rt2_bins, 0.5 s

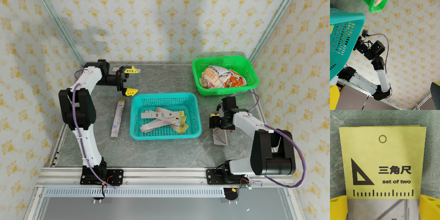R 266 -305 20, 25 -2 -97, -6 -100 0, 73. L 417 146 218, 2 -99 -10, 53 -8 85, 92. Camera -112 3 855, 50 -1 -87, 0 -100 0

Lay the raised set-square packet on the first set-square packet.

0 128 127 128 129 127 128 2 128 128 128 128 128 128 2
